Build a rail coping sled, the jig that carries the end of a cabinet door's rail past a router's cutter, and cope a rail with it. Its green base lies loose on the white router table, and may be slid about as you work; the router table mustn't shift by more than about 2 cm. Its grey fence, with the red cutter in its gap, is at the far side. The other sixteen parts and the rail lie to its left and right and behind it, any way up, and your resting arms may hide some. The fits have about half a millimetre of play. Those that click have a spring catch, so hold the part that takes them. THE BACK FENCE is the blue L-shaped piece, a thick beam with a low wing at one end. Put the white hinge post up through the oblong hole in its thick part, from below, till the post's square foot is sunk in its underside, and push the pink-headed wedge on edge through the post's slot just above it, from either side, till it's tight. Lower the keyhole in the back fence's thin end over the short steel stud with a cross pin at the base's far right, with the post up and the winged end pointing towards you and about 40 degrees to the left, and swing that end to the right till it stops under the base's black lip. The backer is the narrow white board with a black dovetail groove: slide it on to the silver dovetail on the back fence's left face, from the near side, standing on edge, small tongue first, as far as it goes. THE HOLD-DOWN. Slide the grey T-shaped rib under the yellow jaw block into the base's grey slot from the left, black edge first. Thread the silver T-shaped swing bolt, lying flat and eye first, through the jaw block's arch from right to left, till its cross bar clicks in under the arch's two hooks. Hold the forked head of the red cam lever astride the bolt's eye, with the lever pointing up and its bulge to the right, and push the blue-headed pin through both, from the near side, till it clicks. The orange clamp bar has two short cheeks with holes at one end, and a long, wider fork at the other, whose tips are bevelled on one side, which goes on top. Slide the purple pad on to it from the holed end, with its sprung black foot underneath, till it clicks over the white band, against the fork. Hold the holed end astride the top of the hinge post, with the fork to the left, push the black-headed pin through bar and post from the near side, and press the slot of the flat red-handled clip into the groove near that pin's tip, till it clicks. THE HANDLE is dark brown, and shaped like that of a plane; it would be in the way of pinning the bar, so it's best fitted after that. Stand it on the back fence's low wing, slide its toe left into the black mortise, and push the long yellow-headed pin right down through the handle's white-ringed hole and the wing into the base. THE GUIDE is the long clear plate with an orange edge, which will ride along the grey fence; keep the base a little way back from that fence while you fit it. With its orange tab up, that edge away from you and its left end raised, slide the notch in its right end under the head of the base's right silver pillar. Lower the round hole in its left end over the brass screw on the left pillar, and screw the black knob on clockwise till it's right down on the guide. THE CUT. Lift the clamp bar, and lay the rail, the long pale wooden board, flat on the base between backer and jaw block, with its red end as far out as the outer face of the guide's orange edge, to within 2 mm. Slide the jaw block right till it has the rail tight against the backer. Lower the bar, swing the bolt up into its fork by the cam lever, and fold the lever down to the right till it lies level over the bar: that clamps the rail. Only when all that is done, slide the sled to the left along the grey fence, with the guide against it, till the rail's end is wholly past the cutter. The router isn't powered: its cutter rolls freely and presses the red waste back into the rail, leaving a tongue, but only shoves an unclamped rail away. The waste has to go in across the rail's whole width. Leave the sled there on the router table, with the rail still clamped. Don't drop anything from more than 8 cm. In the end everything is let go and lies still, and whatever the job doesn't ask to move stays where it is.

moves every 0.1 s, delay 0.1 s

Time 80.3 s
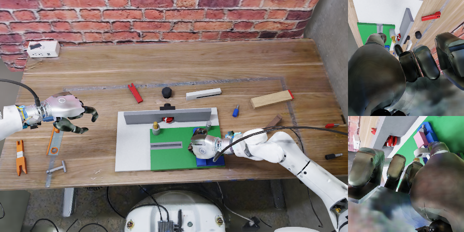C561 R527762368496587549599499511029e621696280 L430717363539592493554483582026e377666263

R502481499
R502481499
R502480499
R503485503496506500500
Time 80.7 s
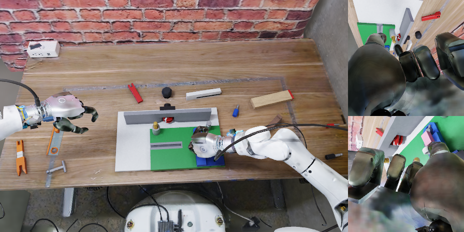C561 R527754366496587548599499511029e622694280 L430717363539592493554483582026e377666263

R503489508491513501500
R502491512490515502495
R502491512490515502495
R503494512489516501500
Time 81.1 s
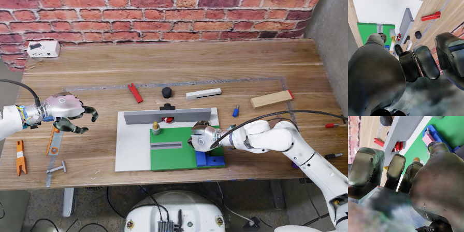C561 R528751368502593537600501494028e619696284 L430717363539592493554483582026e377666263

R503495512489516501500
R502499510489515502500
R502501510489515502500
R502504510489515501500
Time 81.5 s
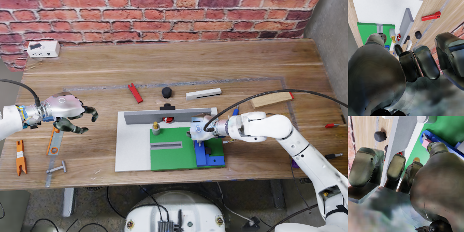C561 R529749372506598520596500472027e614699289 L430717363539592493554483582026e377666263

R501505510489515501500
R501507509488515502500
R501509509488516502500
R502511508490515501500
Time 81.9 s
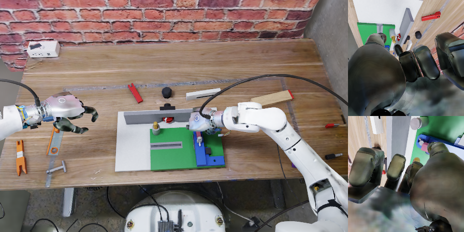C561 R529751375506600501587495451027e610701294 L430717363539592493554483582026e377666263

R500511506491512501500
R500509505492509501500
R500505504496505501500
R501504503497505501500
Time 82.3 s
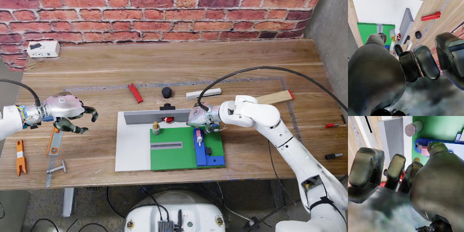C561 R529755377504599489579490439027e606703296 L430717363539592493554483582026e377666263

R501506503496506501500
R501508503494507500500
R501508503494507500500
R500505503496505501500
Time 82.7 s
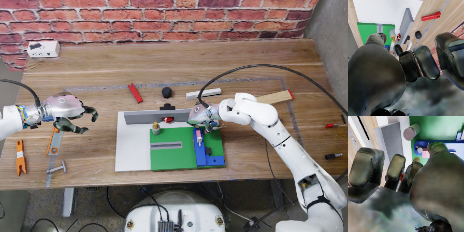C561 R529757379502598482573486433027e604704297 L430717363539592493554483582026e377666263

R501502502
hold
hold
hold
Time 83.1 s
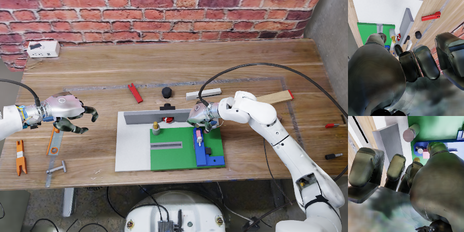C561 R530758379501598480571485431027e603704298 L430717363539592493554483582026e377666263

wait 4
R499503500
R499506500
R499506499
R500507499
R500509499
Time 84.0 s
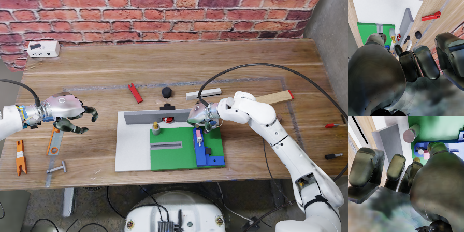C561 R530759380501598480571485431027e602705298 L430717363539592493554483582026e377666263

R500508499
R499507498
R499508499500500499500
R499507499
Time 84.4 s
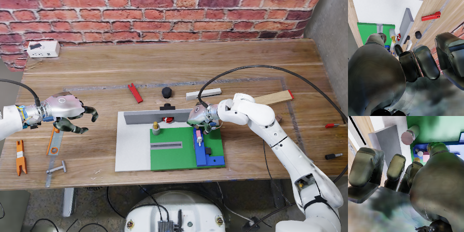C561 R530762380501598480571485431027e602705298 L430717363539592493554483582026e377666263

R499507498
R499508499
R500508499
R499505497
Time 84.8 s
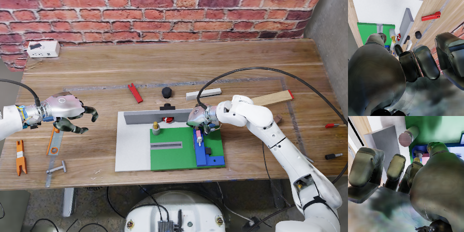C561 R529764380502598480571485431027e602706297 L430717363539592493554483582026e377666263

R500502495
R500501494
R501500495
R501500497
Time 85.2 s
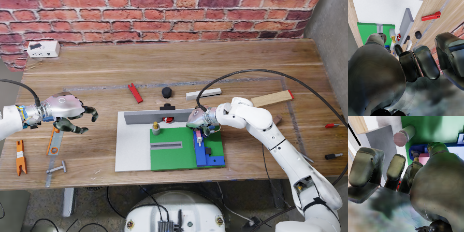C561 R529765378502598480571485431027e602706296 L430717363539592493554483582027e377666263

R501500498
hold
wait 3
R500495502
R500490505
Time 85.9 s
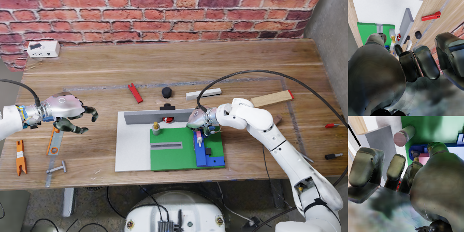C561 R529765377502598480571484431027e602706296 L430717363539592493554483582027e377666263

R500484505
R500481504
R499479503
R500479504
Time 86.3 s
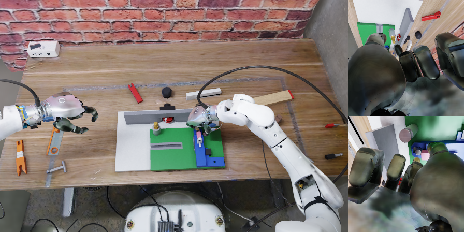C561 R529760378502598479571484432027e603705297 L430717363539592493554483582027e377666263

R513479504
R527480504
R532483505e521481496
R531483504e521480495
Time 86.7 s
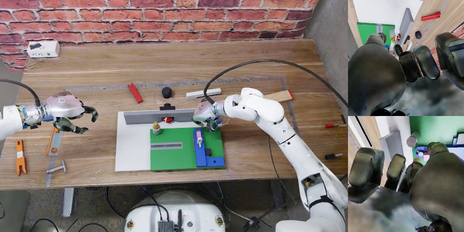C561 R536752378501598479571484431027e606701297 L430717363539592493554483582027e377666263

R532482503
R529483503
R530482504
R531481504
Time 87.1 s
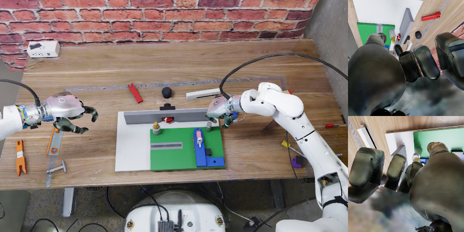C561 R547746378502598479571484432027e614695295 L430717363539592493554483582027e377666263

R531482505
R531483504
R530483503
R529484504e512480495
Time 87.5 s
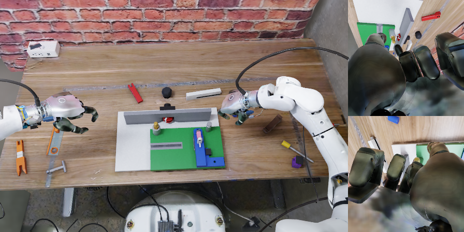C561 R559740379502598479571484432027e618689293 L430717363539592493554483582027e377666263

R518489504e508485497
R515492503
R513493501
R515492502
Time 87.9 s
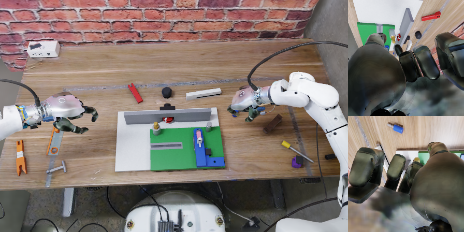C561 R567736380502598479571484432027e622684292 L430717363539592493554483582027e377666263

R512492503
R509493503
R508494503
R507494502
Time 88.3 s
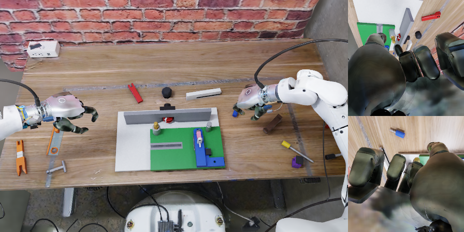C561 R571734380502598479571484431027e623682292 L430717363539592493554483582027e377666263

R507495502
R508495502
R507496502
R504497502
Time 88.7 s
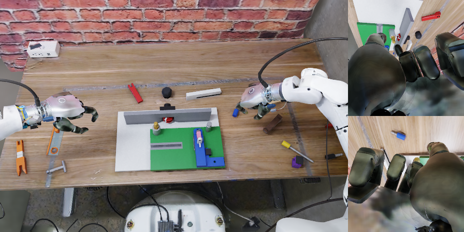C561 R574732380502598479571484431027e623680292 L430717363539592493554483582027e377666263

R501498502
R501498502
R501498502
hold
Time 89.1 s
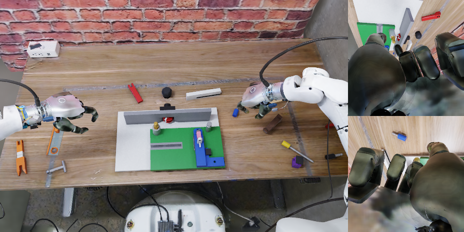C561 R574732381502598480571484431027e623680292 L430717363539592493554483582027e377666263

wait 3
R491506510501504501508
R482512521501508502508
R476514522501508503500
R476515522501507503500
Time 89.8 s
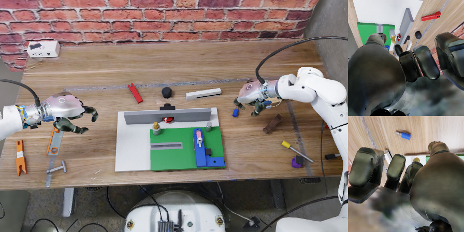C561 R571734386499598481566486426030e621683294 L430717363539592493554483582027e377666263

R477515524501508503500
R478514523501508503500
R478514523501508503500
R477515524501508503500
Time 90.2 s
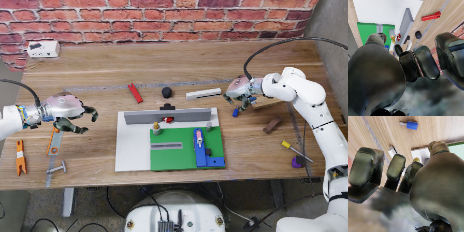C561 R562740395493598483557490419030e615690298 L430717363539592493554483582027e377666263

R478515523501508503500
R478515523501508503500
R478515524501509503500
R478514523501508503500
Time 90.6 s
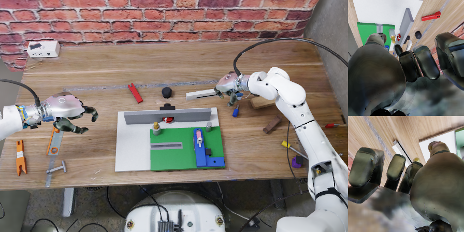C561 R553746405488598486547493412030e607695303 L430717363539592493554483582027e377666263

R478514523501508503500
R477515524501508503500
R478515522501508503500
R478515523501508503500
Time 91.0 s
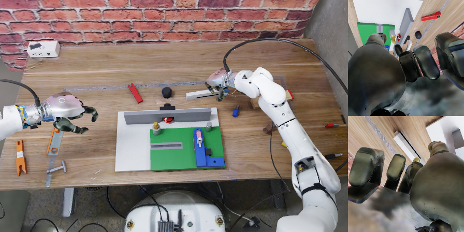C561 R544752415482598489537497407030e599699308 L430717363539592493554483582027e377666263

R479515524501508502500
R480514521501508502500
R487509513500505502500
R490507510500504501500
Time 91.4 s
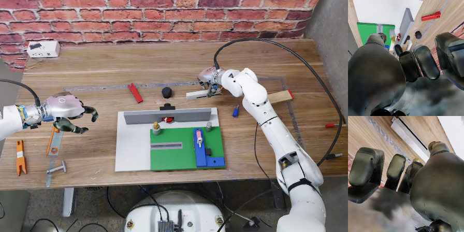C561 R536757423478597493527499404030e590701312 L430717363539592493554483582027e377666263

R491506512501504501500
R488507511501503501500
R492506509500503501500
R494505507500503501500
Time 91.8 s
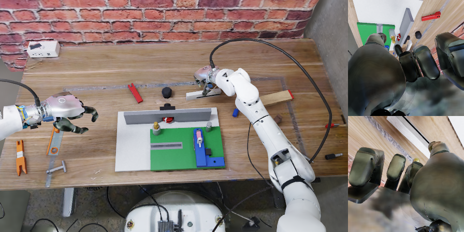C561 R533760427477597495522500402030e585701314 L430717363539592493554483582027e377666263

R495503507
R495504505500502500500
R495503506501502500500
R495503505501502501500
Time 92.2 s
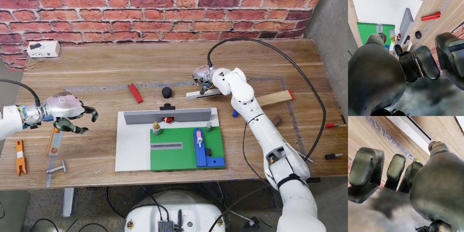C561 R531761430476597496518500402030e582700316 L430717363539592493554483582027e377666263

R496503504
R498502503
hold
hold
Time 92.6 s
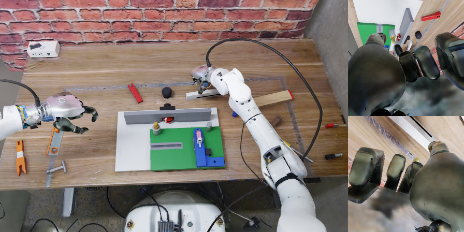C561 R529762431475597496517501401030e580700316 L430717363539592493554483582027e377666263

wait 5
R497510500
R495518500
R495521498
R497518498
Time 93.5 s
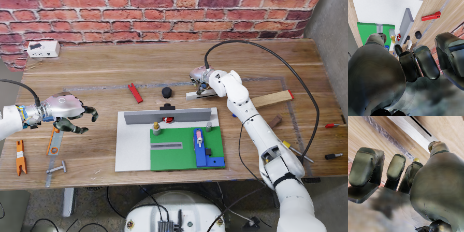C561 R528766432475597497517502401030e578701316 L430717363539592493554483582027e377666263

R497514498
R497512498
R498510498
R498509498
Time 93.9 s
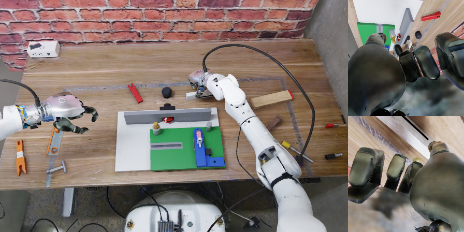C561 R527770431475597497517501401030e576701317 L430717363539592493554483582027e377666263

R498509498
R498509498
R498509498
R499506498500501500468
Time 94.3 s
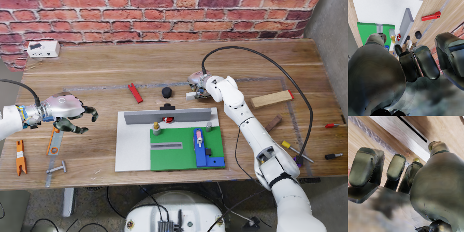C561 R526773431475597497517501401030e575701317 L430717363539592493554483582027e377666263

R499503499500501500468
R500501499500500500488
R500501499500500500488
R500501499500500500488
